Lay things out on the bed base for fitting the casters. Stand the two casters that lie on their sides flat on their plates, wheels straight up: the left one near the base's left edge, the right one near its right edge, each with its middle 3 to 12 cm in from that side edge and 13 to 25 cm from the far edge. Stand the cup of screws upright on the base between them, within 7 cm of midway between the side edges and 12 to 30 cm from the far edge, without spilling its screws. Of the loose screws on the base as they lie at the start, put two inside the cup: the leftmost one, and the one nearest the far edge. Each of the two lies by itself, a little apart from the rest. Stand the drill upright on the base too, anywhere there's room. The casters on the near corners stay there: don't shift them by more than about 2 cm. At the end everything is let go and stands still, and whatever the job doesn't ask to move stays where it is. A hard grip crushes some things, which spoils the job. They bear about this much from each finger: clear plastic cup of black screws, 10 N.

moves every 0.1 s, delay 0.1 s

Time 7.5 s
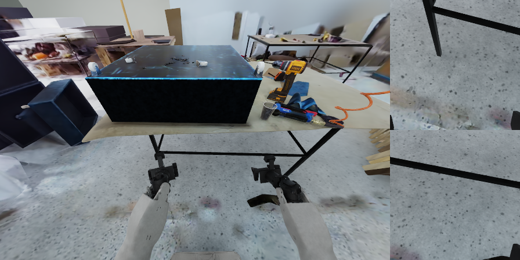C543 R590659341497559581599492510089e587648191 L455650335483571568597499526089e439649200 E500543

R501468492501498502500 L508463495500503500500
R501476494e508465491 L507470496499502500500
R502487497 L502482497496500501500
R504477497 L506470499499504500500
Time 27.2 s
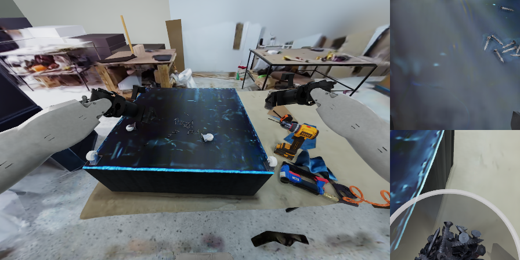C544 R600583396485558580598500518061e655591262 L446586370530570565591500459089e365570250 E500543

B505502500
hold
hold
hold
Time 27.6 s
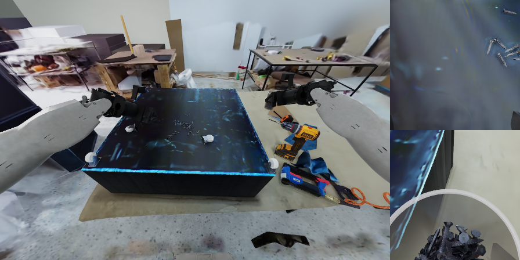C544 R599583393485558580598500519061e653592260 L445587367529570565591500459089e364570247 E500543

R495493503500499500500
R489488506500497500500
R482479509500496500500e498481517
R476474511500495500500e499475521
R470462515501493500500e497467527
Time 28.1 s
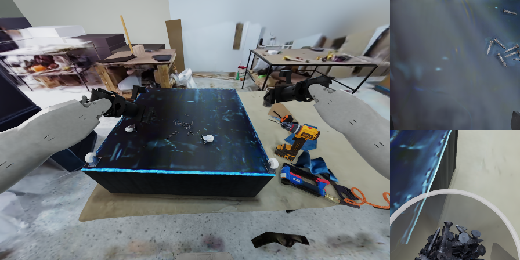C544 R595581395483559579598499522061e652589264 L445587367529570565591500459089e364570247 E500543

R467454519502493500500
R461445523502492500500e490454537
R454441525501490500500e487447541
R445438527501488501500e483439544
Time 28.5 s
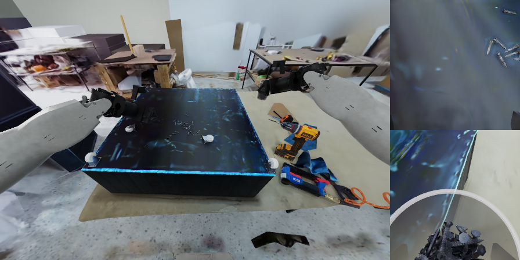C544 R586571400478558578596499528061e651580272 L445587367529570565591500459089e364570247 E500543

R455447522501490500500e487443535
R450439525501489500500e482438539
R443433529501488500500e475433543
R452441524502490500500e480438535
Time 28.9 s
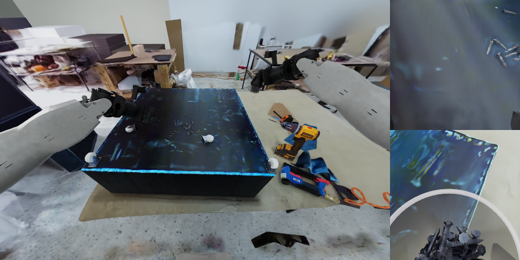C544 R576563404472559576593499536061e648570280 L445587367529570565591500459089e364570247 E500543

R445438527501490500500e472439539
R455448521501492500500e478445530
R453451521502492500500e474450529
R452455521502493501500e472454529
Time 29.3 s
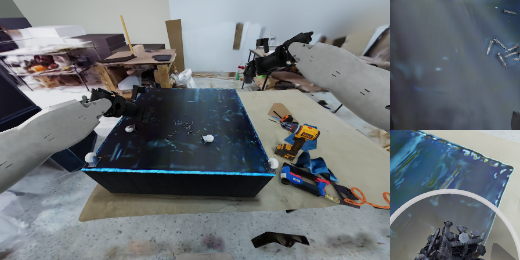C544 R565554410466559573591499542061e642559288 L445587367529570565591500459089e364570247 E500543

R452460521502494501500e469460528
R464469514502496501500e478468518
R467480509
R467491509500498500500
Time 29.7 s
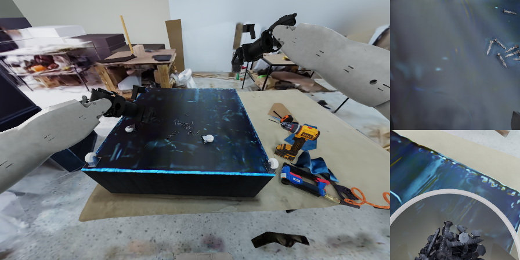C544 R551544417462558572588499548061e634548296 L445587367529570565591500459089e364570247 E500543

R467498515e475483516
R478500510e485479509
R473496506
R468496508
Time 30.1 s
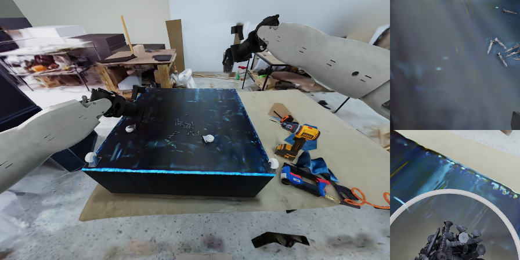C544 R539545421461559571587499549061e626542301 L445587367529570565591500459089e364570247 E500543

R466503512
R477506508499501501500e484487508
R474514505499501500500e485488507
R473511506500502500500
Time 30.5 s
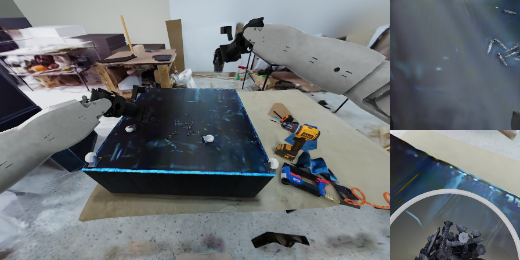C544 R528548424461559571587500548061e618541305 L445587367529570565591500459089e364570247 E500543

R471511510501503501500
R480511506
R477518503499502500500
R476523505500504500500e482500507
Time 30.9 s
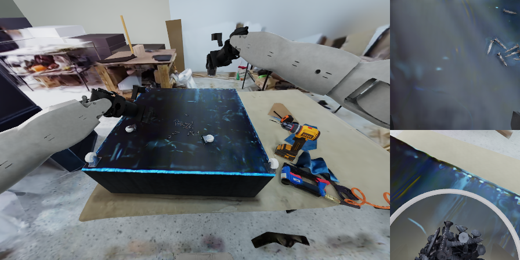C544 R520553427464558573589499545061e611541308 L445587367529570565591500459089e364570247 E500543

R474526507500504500500e479502508
R481515503
R479515502500502501500
R478518505500504501500
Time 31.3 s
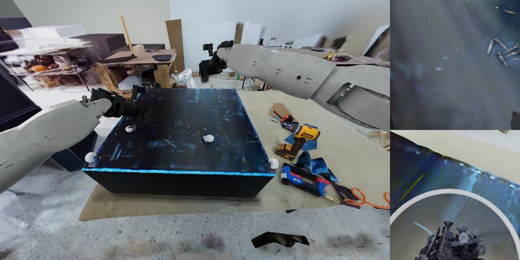C544 R512562429467559574591499541061e605543311 L445587367529570565591500459089e364570247 E500543

R477527507500505500500
R484521504
R479523501499501500500
R477524503499503500500
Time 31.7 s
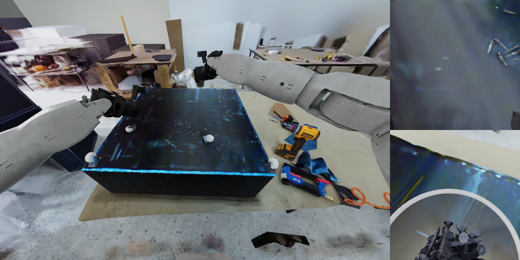C544 R505571431472558576594499535061e597548314 L445587367529570565591500459089e364570247 E500543

R476525506500505500500
R480520502
R479522501499502500500e479517503
R478523504499503501500e474520503
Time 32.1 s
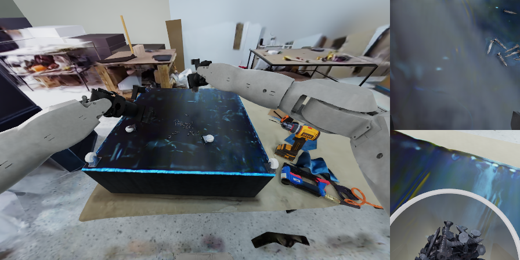C544 R497579432475558578595499531061e588553315 L445587367529570565591500459089e364570247 E500543

R478529507500505500500
R477535505499504499500
R474531503499503500500
R479520501
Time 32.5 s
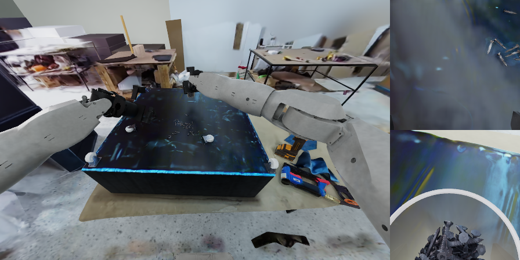C544 R490590436481558579597500524061e579559316 L445587367529570565591500459089e364570247 E500543

R487515501500501500500
R495514501
R501514503
R503512502
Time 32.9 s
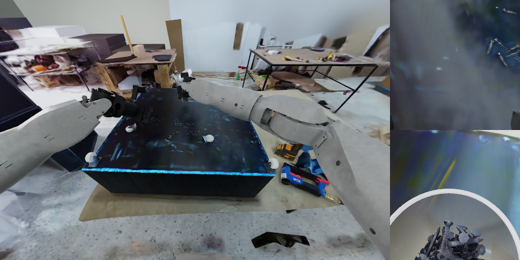C544 R483596435480558579597500524061e572563316 L445587367529570565591500459089e364570247 E500543

R501510501
R500507501e498508499
R500506501e498508499
R500508499
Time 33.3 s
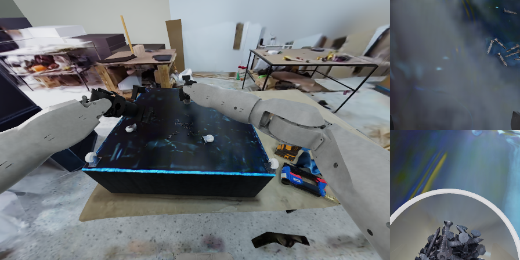C544 R485600436482558580597500523061e572565316 L445587367529570565591500459089e364570247 E500543

R500509499
R500508499
R499509499
R499506499500500499525
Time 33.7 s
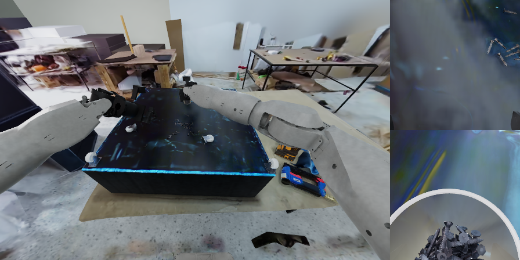C544 R485601436482557580597500522061e572567316 L445587367529570565591500459089e364570247 E500543

R500504499500500499525
R500505498499500499513
R500505499
R500505499
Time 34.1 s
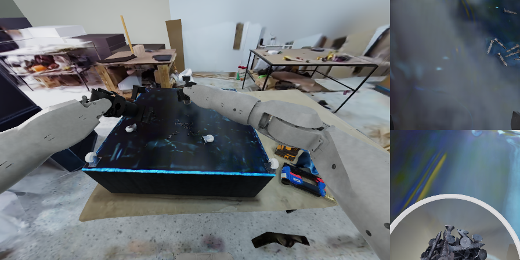C544 R485601437482557580597500522084e571567316 L445587367529570565591500459089e364570247 E500543

R499503498
R500502499
hold
hold
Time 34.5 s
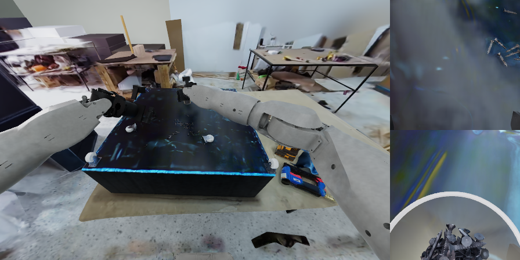C544 R485601436482557580598500522084e571567316 L445587367529570565591500459089e364570247 E500543

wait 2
R502495493
R503490486
R503481474
R510474470
